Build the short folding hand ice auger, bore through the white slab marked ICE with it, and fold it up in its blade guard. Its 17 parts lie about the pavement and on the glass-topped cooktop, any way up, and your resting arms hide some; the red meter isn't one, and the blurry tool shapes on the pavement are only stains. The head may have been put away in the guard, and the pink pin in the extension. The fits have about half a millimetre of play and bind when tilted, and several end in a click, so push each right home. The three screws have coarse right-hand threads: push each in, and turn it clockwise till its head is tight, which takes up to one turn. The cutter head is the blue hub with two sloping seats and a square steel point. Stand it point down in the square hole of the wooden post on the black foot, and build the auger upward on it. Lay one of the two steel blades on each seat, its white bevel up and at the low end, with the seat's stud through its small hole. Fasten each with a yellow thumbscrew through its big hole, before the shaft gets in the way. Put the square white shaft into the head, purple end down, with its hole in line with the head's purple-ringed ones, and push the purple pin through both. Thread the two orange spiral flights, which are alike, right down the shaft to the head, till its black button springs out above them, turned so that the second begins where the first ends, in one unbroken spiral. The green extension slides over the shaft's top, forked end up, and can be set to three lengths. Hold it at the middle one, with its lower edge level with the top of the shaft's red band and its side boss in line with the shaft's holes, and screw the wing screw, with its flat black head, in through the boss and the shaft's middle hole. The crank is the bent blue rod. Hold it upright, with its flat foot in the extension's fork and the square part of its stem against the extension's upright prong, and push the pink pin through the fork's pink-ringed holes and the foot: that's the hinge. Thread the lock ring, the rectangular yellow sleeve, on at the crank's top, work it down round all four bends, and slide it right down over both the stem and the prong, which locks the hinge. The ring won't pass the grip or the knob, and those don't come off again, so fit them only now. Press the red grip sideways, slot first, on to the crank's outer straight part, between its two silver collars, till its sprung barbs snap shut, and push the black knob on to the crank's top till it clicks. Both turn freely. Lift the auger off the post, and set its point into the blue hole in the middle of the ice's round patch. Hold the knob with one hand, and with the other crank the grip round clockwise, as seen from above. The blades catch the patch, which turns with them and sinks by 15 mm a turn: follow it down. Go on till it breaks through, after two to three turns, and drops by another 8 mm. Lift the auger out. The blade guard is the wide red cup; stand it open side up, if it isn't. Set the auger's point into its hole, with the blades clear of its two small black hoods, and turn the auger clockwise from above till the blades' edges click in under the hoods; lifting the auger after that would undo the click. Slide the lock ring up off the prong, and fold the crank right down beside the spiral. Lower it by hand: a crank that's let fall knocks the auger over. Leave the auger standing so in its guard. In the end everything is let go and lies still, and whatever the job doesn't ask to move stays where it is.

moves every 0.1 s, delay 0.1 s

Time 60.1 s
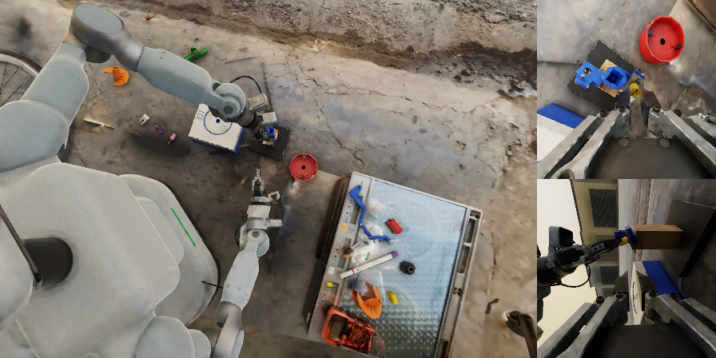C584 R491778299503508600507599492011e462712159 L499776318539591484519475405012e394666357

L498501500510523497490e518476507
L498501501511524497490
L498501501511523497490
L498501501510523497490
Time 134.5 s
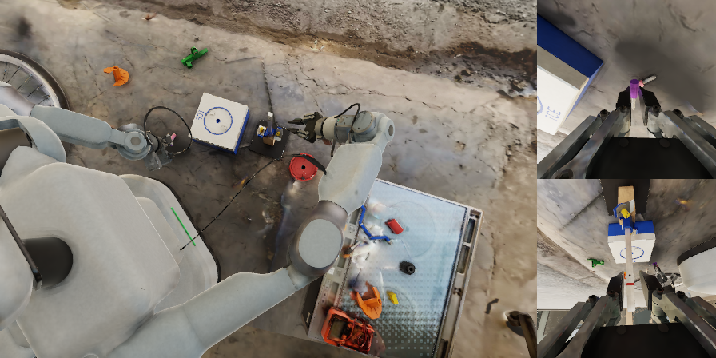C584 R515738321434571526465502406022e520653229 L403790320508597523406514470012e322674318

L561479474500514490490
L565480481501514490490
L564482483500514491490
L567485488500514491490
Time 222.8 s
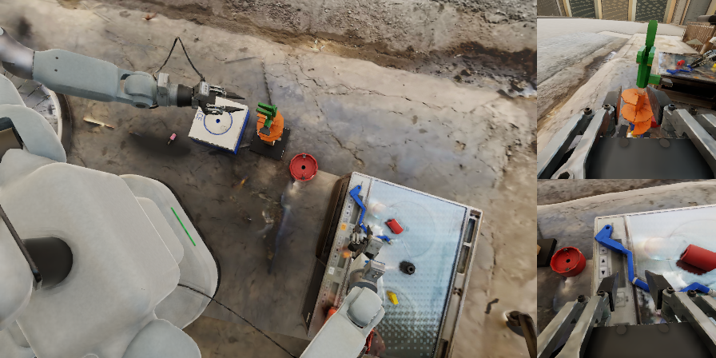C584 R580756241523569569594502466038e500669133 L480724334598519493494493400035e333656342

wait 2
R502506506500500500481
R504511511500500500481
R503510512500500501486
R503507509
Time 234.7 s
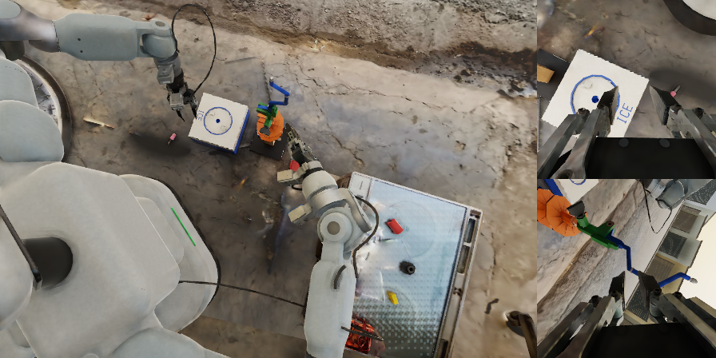C584 R511688308468540586447417518018e522653153 L424768336506586450400502492043e346655352

Re504487501 L462540490517524497500
L461539488516523497500
L460539489516523497500
L460540489516523497500
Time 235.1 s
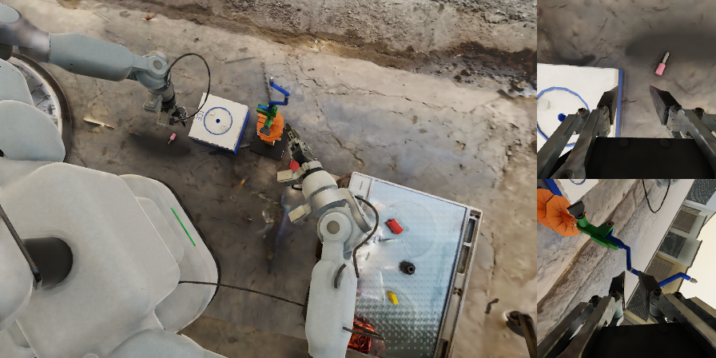C584 R511688308468539586447417518018e522650153 L411785336498597476404505528043e343653350

L460540488516523497500
Re503491501 L460540487516523497500
Re503491501 L473524487508513499500
L486508488
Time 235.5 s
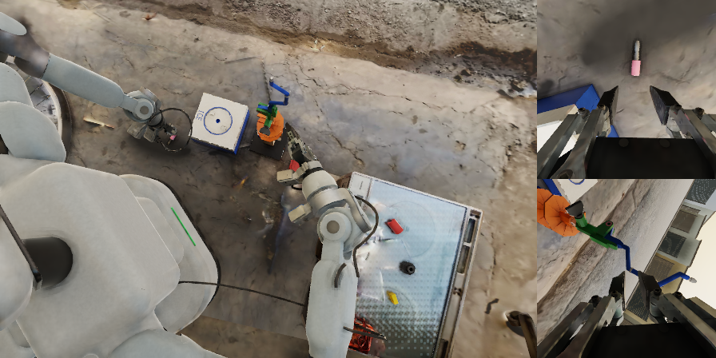C584 R511688308468539586447417518018e523649153 L397800334500600500418499558043e341655348

hold
hold
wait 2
L500509501501500499493
L499517501501501499493
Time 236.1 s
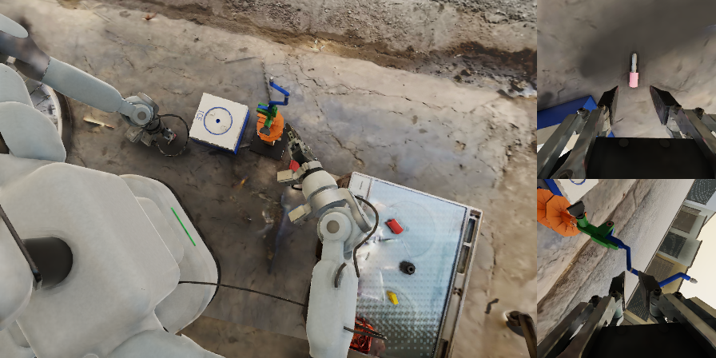C584 R511688308468539586447417518018e523648153 L396802333500600501419499559043e340656348

L497516499500501500494
L496513500
L497512501
L498511500
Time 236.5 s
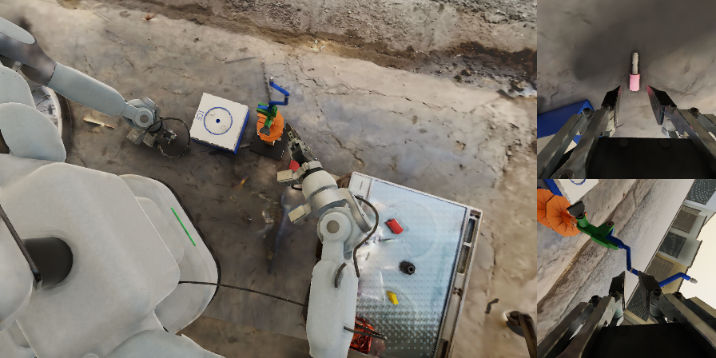C584 R511688308468539586447417518018e523648153 L396807333501600502420500560037e341660346

L498507500
L499506500
L500507501
L500508501
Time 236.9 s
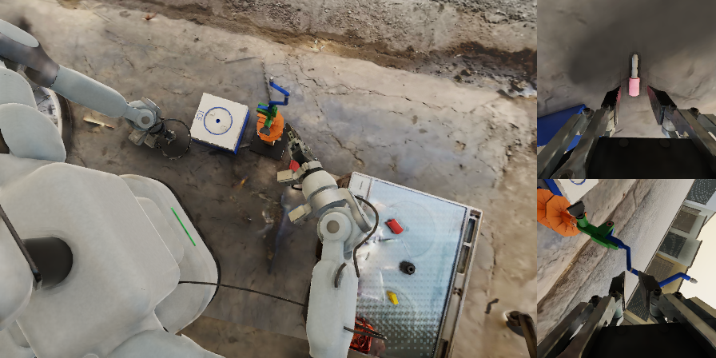C584 R511688308468539586447417518018e523648153 L396810333500600502420499560037e341663346

L500508501
L500506500
L500503500
hold
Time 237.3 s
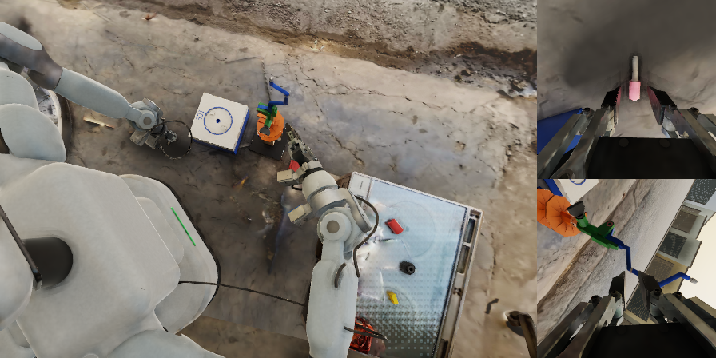C584 R511688308468539586447417518018e523648153 L396812333500600502420499560037e342665345

hold
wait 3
L500500500500500499464
L500500500501500499464
L497500501501500500476
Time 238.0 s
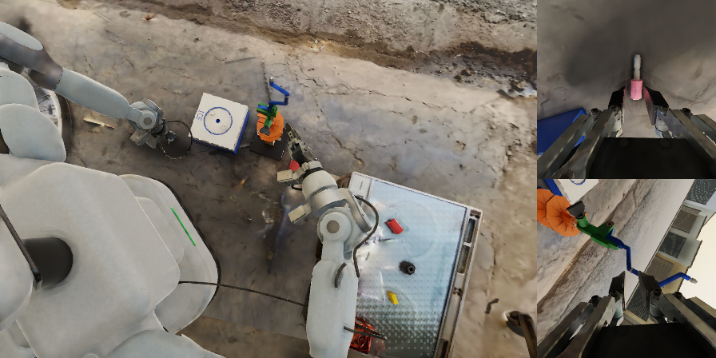C584 R511688308468539586447417518018e523648153 L397813333501600502420500560020e342665345

L496500499500500501487
L496500499500500501487
L497500499500500501487
L498500499
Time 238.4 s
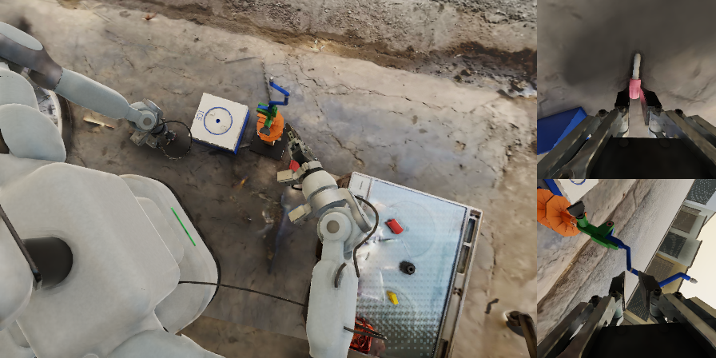C584 R511688308468539586447417518018e523648153 L396813333501600503420499560014e342665345

L499500498
hold
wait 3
R498515505509496490537 L499485499
R495530509517493480537 L499470499
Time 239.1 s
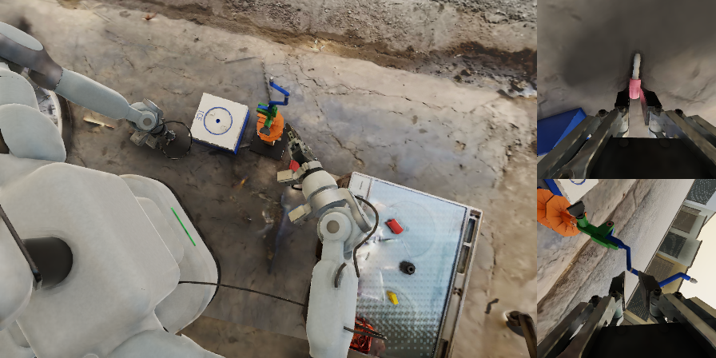C584 R512688308468538587443419515024e523649154 L396812333501600502420499560014e342663345

R490542509518492479526 L518458504498499496490
R489541510519492478508 L538453505496497492490
R491542510519492478500 L550450510496497491490
R491543510518492478500 L551451510496497491490
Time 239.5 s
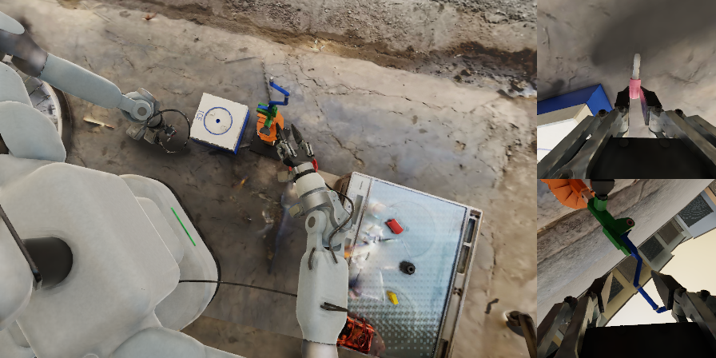C584 R509701313468522592419443485055e522659157 L403796334506600498418506557014e340652349

R493543510518493478500e494536523 L552452510496497490490
R494542510518493478500e492537527 L550452511496497490490
R496541510519493478500 L551452511496497490490
R497541511519493477500 L551453512496497491490
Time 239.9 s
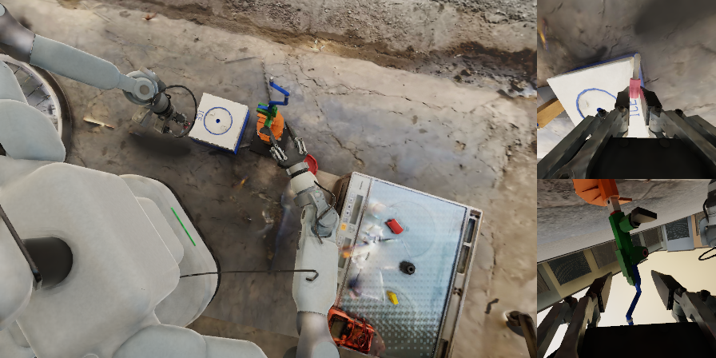C584 R505717317461506592409482463055e519672166 L423777336518598491417520552014e340644351

R499529506509497488500 L552454512496497490490
R503513502e491515504 L552454513496497490490
R503501500e492511497 L552455513496497490490
R502499501 L554455514496496490490
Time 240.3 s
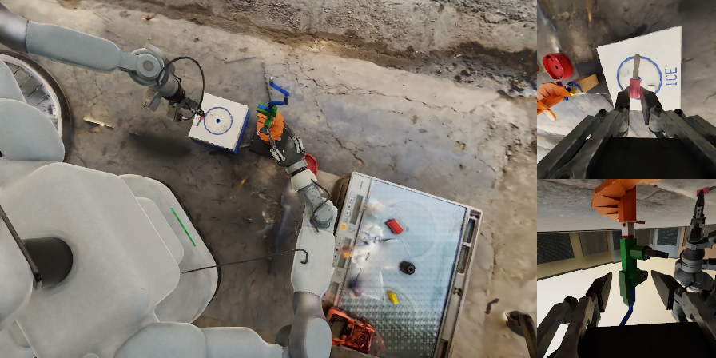C584 R504725319457501590410501457055e517680174 L443759339531594485418535546014e341642351

L554457513496496490490
L554457514496496490490
L554458514496495490490
Re493510499 L556458515496495489490
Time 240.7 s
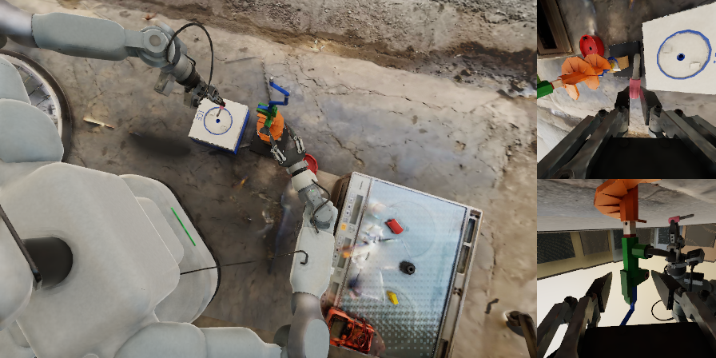C584 R505725319458501591409500458055e516681173 L463742343544588480421548538014e344647352

Re492511499 L556460513495496489490
L556461514495496490490
L554463513495495490490
L552464512495495490490
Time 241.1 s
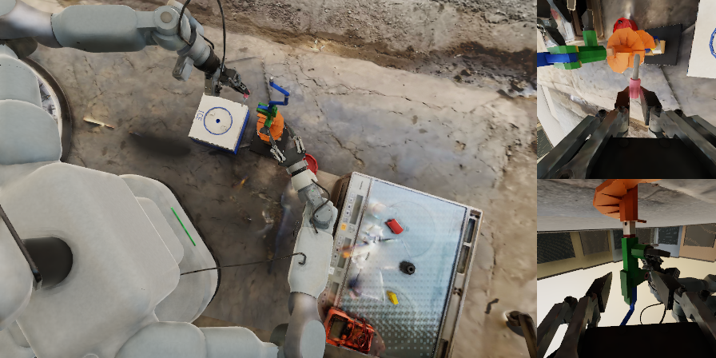C584 R504725319458501591409500458055e514684173 L485727346557579476427562529014e352657354

L536474502496496492490
Re494507500 L524481493498497494490
Re494507499 L510491493499499497490e504508498
L504495496
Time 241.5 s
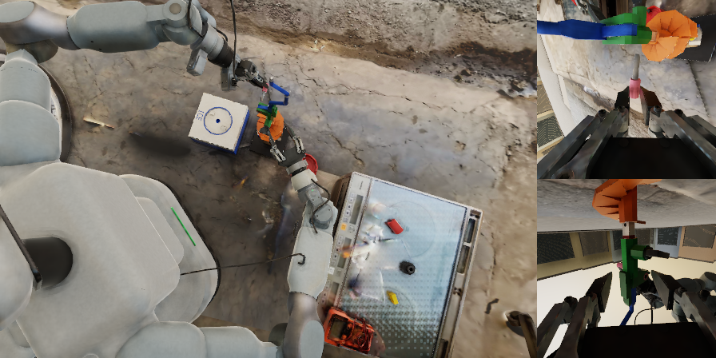C584 R504725319457501591409501457055e513685172 L499719346565572475432570523014e359663354

L500499502
hold
hold
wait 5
R496500509500500500487
